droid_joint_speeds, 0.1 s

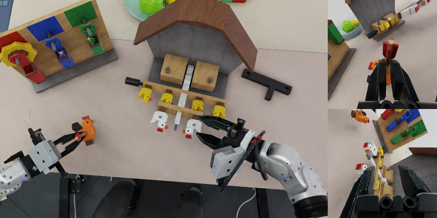R joints -37 -101 43 -10 36 -43 27, 262 -119 189, 39 84 -37, 68 1 73, 37. L joints -58 108 -104 -22 -54 -46 -9, 235 151 113, 63 -72 -29, -78 -59 -22, 6. Camera 141 -49 820, 24 2 -97, 7 -100 0

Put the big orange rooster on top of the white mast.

[-0.78, 0.48, -0.15, -0.11, 0.57, 1.16, 0.78, 0.54, -0.02, -0.18, 0.04, 0.07, 0.53, -0.08, 0.61, 1.00]
